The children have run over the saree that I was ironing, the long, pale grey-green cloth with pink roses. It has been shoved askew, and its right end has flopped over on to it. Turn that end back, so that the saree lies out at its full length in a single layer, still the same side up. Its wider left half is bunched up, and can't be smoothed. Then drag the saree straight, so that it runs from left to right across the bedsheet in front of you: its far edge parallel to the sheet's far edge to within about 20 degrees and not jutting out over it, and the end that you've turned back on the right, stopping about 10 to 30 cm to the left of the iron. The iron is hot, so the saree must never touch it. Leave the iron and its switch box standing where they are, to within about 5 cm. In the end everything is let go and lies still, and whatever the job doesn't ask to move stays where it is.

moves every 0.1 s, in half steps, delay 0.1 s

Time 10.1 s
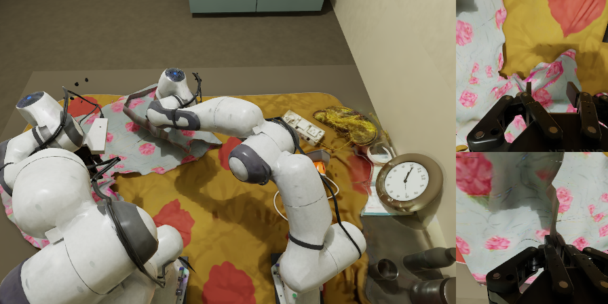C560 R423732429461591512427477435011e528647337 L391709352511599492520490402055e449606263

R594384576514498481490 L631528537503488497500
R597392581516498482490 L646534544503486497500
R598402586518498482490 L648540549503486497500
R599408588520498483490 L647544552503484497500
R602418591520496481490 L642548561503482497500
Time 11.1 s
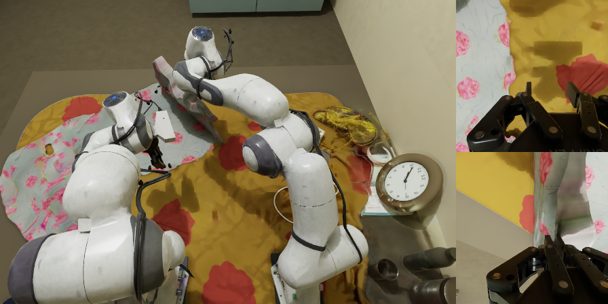C560 R462711461476593527424499435010e538644340 L443723371516599499538493408055e451607268

R597498602521494485491 L609598623496474484500
R594512603520494487491 L605604630497474482500
R587530599519492487491 L598612634496472480500
R584546596518492489491 L593620634496470478500
R569550583514492489491 L585618620496470480500
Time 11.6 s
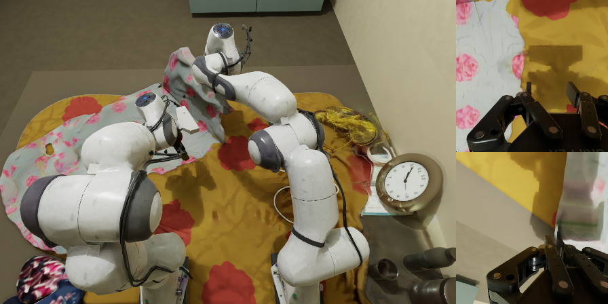C560 R480716477479592534423506436009e542649345 L458737387520598502550492414055e445607288

R556552571512492489491 L577614606498470480500
R534540552509492490491 L565594582497476482500
R518528539507490492491 L554574562498480487500
R501512523507490492491 L539546543499488489500
R490500514507490492491 L526524531500492492500
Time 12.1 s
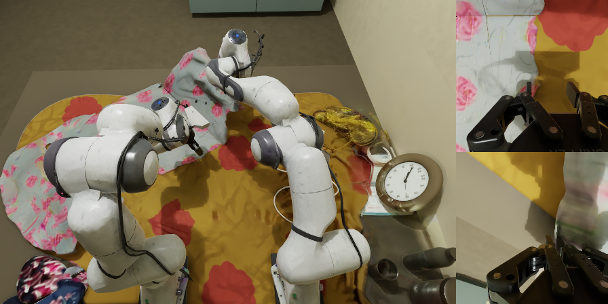C560 R493727488481591537423510437009e545659351 L469755401527596505561487422055e440614310

R484490506505490491491 L518512522500494494500
R479486502505490491491 L513508519500494494500
R479484502505490491491 L514510517500496494500
R479484502505490491491 L514510515499496496500
R480486502504490493491 L513512512
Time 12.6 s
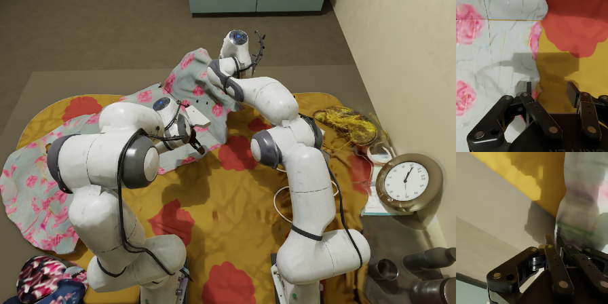C560 R493727489482591537424511436009e545661352 L470755402528596506563486423055e439616313

R483490501504492495491 L511512512
R487494502503494497491 L508510509
R493496502 L503506505
hold
hold
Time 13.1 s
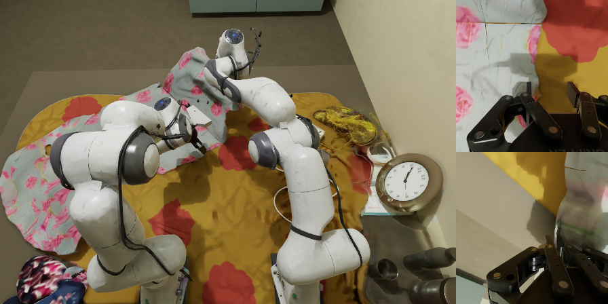C560 R491726489483591539426514434010e544663352 L471757404529595505563485424055e439617315

L499496498
L497496497
L497496497
L497496497
L497496497
L497496497
L497496497
L497496497
L501518498
L506540500
L511564499
L515584500
L515592500
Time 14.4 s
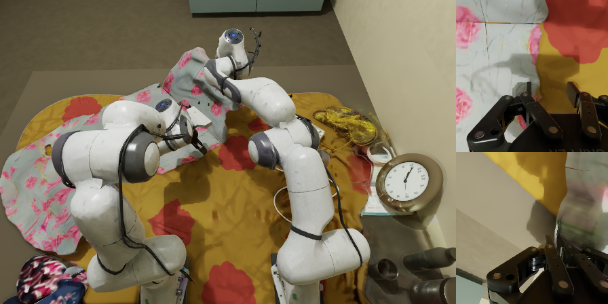C560 R491726489483591539427514433010e544663352 L472760404529595506564486424055e439619318

L510590503
L505574506
L502556509
L498536512
L498524512
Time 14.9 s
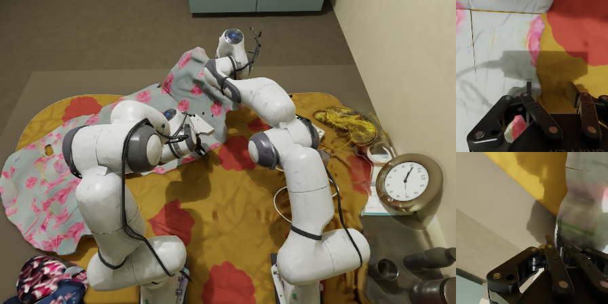C560 R491726489483591539427514434010e544663352 L474771403529595506565485425055e438624325

L497518510
L498516508
L498516506
L498516506
L498516506
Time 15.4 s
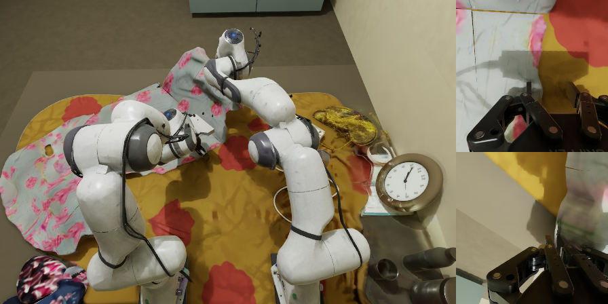C560 R491726489483591538427514434010e544663352 L474772404529595506565485425055e438625326

L499514504
L499510504
L498508501
L498508499
L498508499
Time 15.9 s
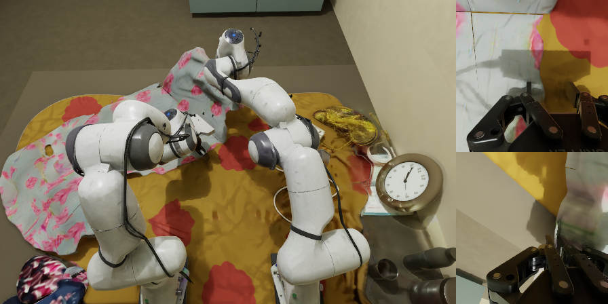C560 R491726489483591538427514434010e544663352 L474773405529595506563485424055e438625327

L499506498
L499506498
L499506498
L499506498
L499506498
L499506498
L499506498
L499506498500500500460
L498506499500500500460
L499506498500500500460
L505508489496500499462
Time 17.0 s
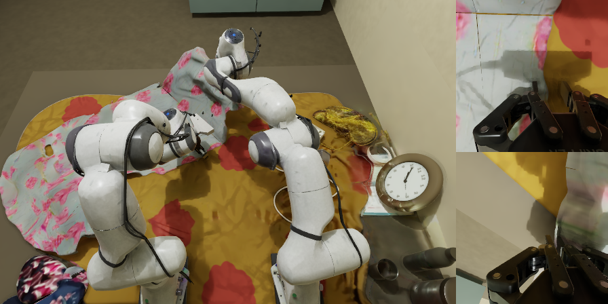C560 R491725489483591538427514434010e544662352 L473772406529595507564486424031e438625327

L507508485496500499477
L503506490498500499488
L500504492498498499492
L500504492498498499492
L500504492498498499492
L500504492
L500504492
L500504492
L500504492
L500504492
L500504492
L500504492
L500504492
L500504492
L500504492
L500504494
L500504494
L500504492
L500504492
L500504492
L500504494
L500504494
R507502496500504500491 L498500491498502499492
R515504492 L497496489498504499492
R533508487499510502491 L495482482498510499492
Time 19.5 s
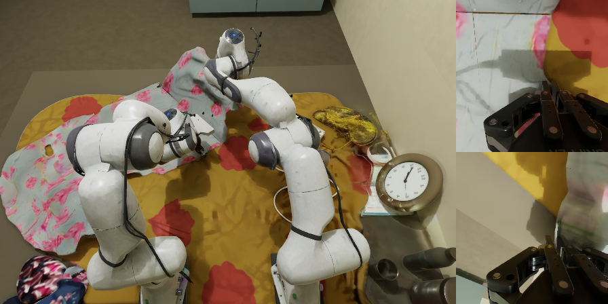C560 R491726489483591539426514434010e544662352 L473773405529595506563486424009e438626327

R548514481497516503491 L490466476498516499492
R564524475494518507491 L486466469498520499491
R573532472491520508491 L481464465498522499492
R571536471488518513491 L477466466500520500492
R563536471487516515491 L472466467502518501492
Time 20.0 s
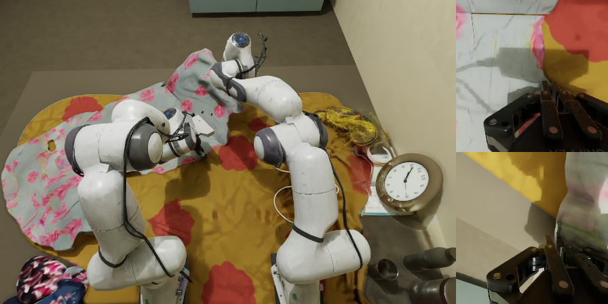C560 R500729487483591538420510441009e549655350 L474773402531595502556483419009e437625326

R552536472486514519491 L468466467503516503492
R543536473488512519491 L466466469503514503492
R540540470487510521491 L462466468503514503492
R539544468487510521491 L458466465503514503492
R536546465487508521491 L457466464503514503492
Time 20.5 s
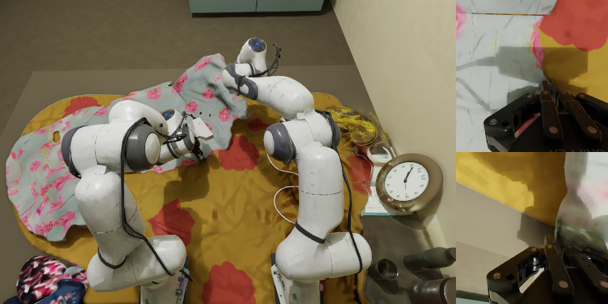C560 R511736483478592533414498449009e555651350 L473773398531595499549483415009e436624325

R534548462487508521491 L455466462503514503492
R532550457489506522491 L453466461503512503492
R530552455489506522491 L454466459503512503492
R528554450490506520491 L452466457501512502492
R527556445488506519491 L453466455501512502492
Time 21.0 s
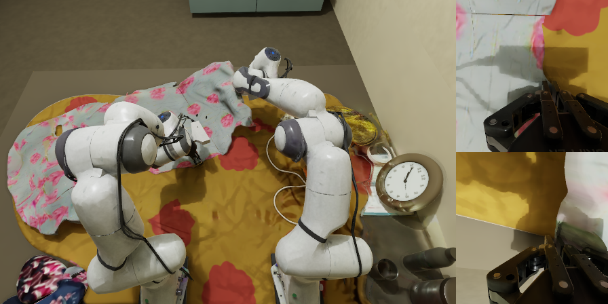C560 R518744478470591529412485455009e562650350 L469772394531595497543483411009e435622323

R524556440488506519491 L454466451501512502492
R523558436488506519491 L455466449503512503492
R521558431490506520491 L453466446503512503492
R518558426490506518491 L455466443503512503492
R513554420490506518491 L453466440501512502492
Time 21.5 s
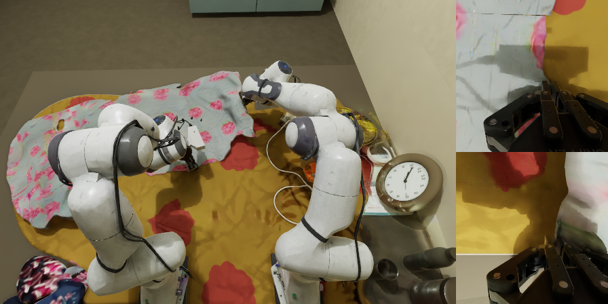C560 R524756468460589524411470465009e570648349 L464772387531595494535483408009e434620320

R508550417493506517491 L454466436502512501492
R503544413493504515491 L455466434502512501492
R499538412494504513491 L456466432502510501492
R496530409495504511491 L457466429502510501492
R495524407498504508491 L457466427502510501492
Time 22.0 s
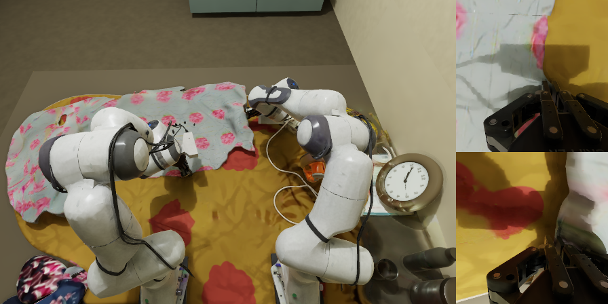C560 R527766454454587521412460473010e576645346 L457772378530595491527483405009e433617315

R493516404498504506491 L458466425502510501491
R491508403499506502491 L458466425502510501491
R489500403500506500491 L458466423502508501491
R488492402502504501491 L458466423502508501491
R485488404502504501491 L458468423502508501491
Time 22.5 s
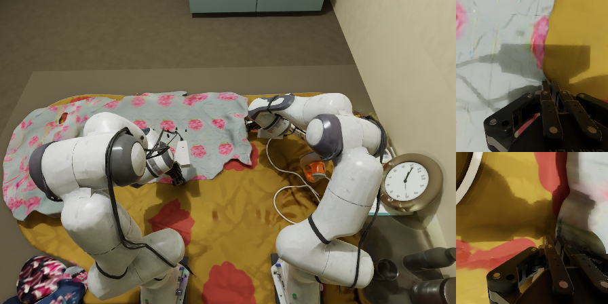C560 R526770439454586521412458480010e579640343 L451772368529595488520482404009e433615310

R485488404502504501491 L460468423502508501491
R484486406502504499491 L460470423504508501491
R482486407502504499491 L460472423504508501491
R479484408502504501491 L458474425504506501491
R477484410502504501491 L458476425504506501491
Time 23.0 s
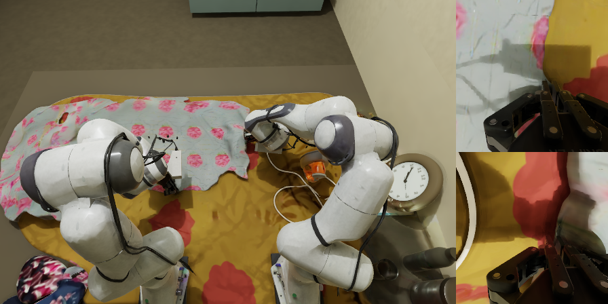C560 R524770420456587523410458486010e582633336 L443772355529595486512482402009e433612304

R475484409504504501491 L458478423502506501491
R475486411504504501491 L457480422502506501491
R474486419 L460480425
R474488427502502501491 L462480430502502501491
R474490446 L470480441
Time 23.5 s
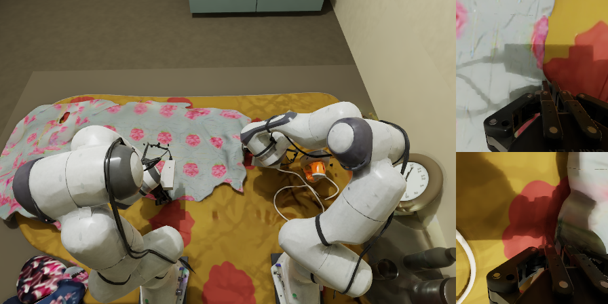C560 R522769404458587525409459491010e587630332 L437772345528595484506482402009e434610300

R475490463 L475480451501498502492
R476490482 L482480463
R478490498503498505490 L487480473
R479490506503498505490 L490480478501494502492
R478490510505498506490 L491480481501494502492
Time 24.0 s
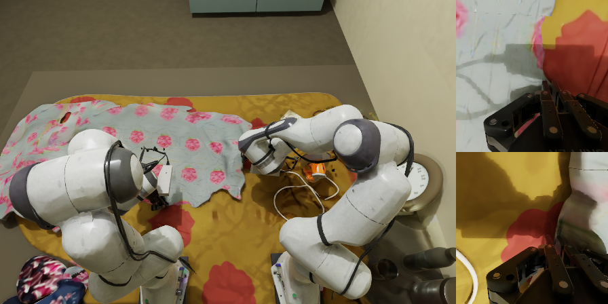C560 R522769397459588525409460492010e588629331 L435772341528595484504482402009e435609297

R479488515505498506490 L493480483
R480488519505500506490 L493482488
R482488524505500506490 L495484494
R488490526505502506490 L498486501
R494492525503502505490 L500492506
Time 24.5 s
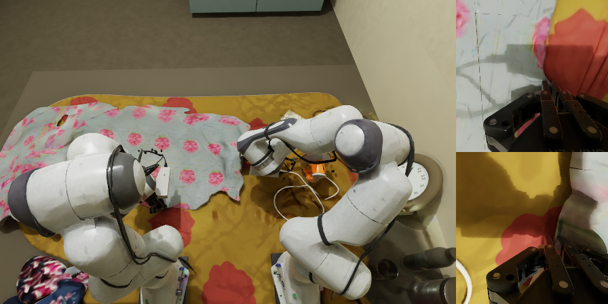C560 R520769396458587525409459489010e589630331 L434771338527595485507482402009e437608294

R497494524 L500496506
R501496519 L502502507
R504496516 L503504505
R505496512 L503504503
R506496508 L503504503
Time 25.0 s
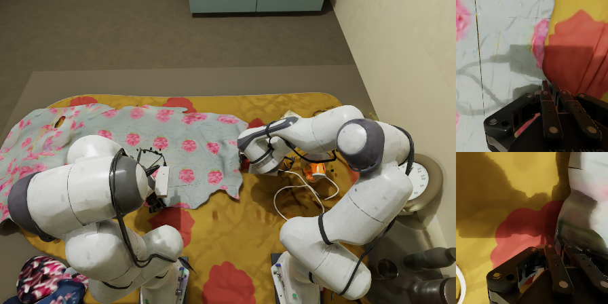C560 R518768398456586526410457490010e591631332 L434769338527595486508483402009e438608292

R507498506 L501504502
R507498504 L502504501
R508498502 L500506500
R506500500 L500506500
R506500500 L500506500
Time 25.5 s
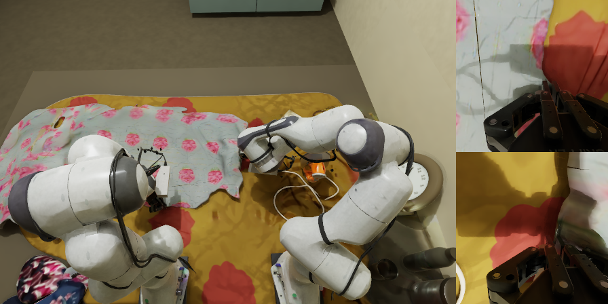C560 R518768399456586526410457490010e591631332 L434769339527595486507483402009e438608293

R506500500 L500506500
R506500500 L500506500
R506500500 L500506500
R506500500 L500504500
R506500500 L498504499
R504498499
R504498499
R504498499
R504498499
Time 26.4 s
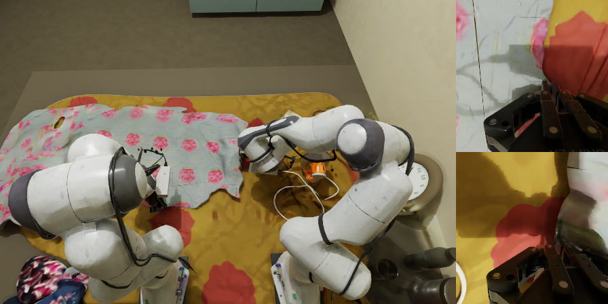C560 R519768399456586526410457490010e591631332 L434770339527595485507483402009e438608293

R504498499
R504498499
R504500499
R504500499
R505500497
R504500499
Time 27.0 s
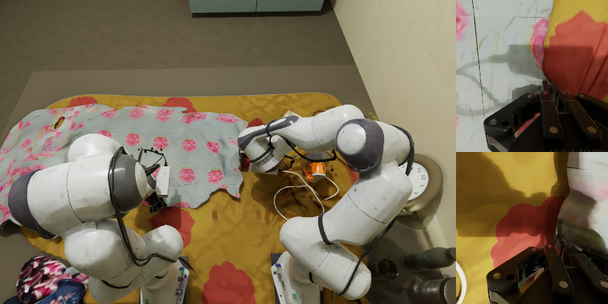C560 R519768399456586526410457490010e590631332 L434770339528595485507483402009e437608294

R505500497
R505502497
R504502499
R507502498501500498522 L496500499502500501527
R507502498501500498522 L496500499502500501527
R513502500501500498522 L496500499502500501527
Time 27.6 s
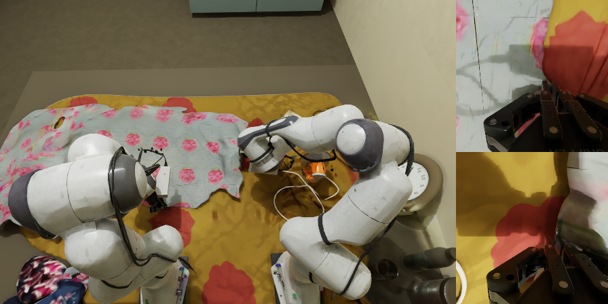C560 R519768400457586526410458490014e590630331 L434770338528595485506483402015e437608293

R508502494499498502512 L499498504502498501515
R498488485498496501500 L503478509
R496476478496496499500 L505458512504498501500
R494448471493494494500 L502420515506498502500
R491422468493494489500 L499384518508496502500
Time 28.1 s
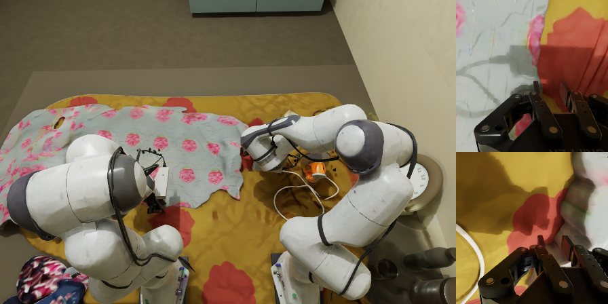C560 R525765402461587529408462490032e585625326 L433769338528595485506483402036e440608289

R491394468492496485500 L492346527511494503500
R488376469493496481500 L484324533513494504500
R483368472493496481500 L482328532513494506500
R483366474493498481500 L481344530508492507500
R482384478493498483500 L485380523505492506500
